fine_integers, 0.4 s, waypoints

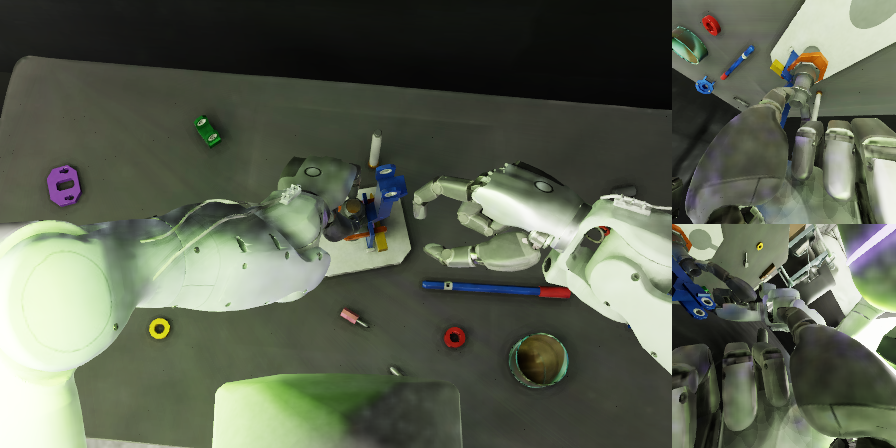R 389 -102 305, -11 77 -62, -96 -24 -13, 29, tips -51 -71 199, -48 -108 198, -29 -73 101, -9 -77 96, 10 -85 87. L 473 -21 129, 2 -24 -97, 100 7 0, 23, tips -44 80 194, -44 112 194, -23 80 98, -2 81 92, 15 86 84. Camera 175 2 1053, 28 0 -96, 0 -100 0
38884,-10156,30512,-19175,14059,7984,2934,-5113,-7119,19901,-4805,-10787,19760,-2911,-7344,10067,-899,-7675,9599,1048,-8468,8713,47319,-2055,12897,20146,21600,-2431,2309,-4365,8028,19445,-4406,11247,19414,-2321,8016,9803,-224,8107,9248,1494,8580,8397

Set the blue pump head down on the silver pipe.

38907,-10144,30484,-19171,14064,7994,3115,-5113,-7125,19900,-4773,-10705,19732,-2905,-7334,10078,-901,-7678,9595,1048,-8468,8713,47315,-2120,11381,20179,21557,-2418,0,-4385,7992,19460,-4394,11214,19403,-2316,8008,9812,-224,8108,9248,1494,8580,8396
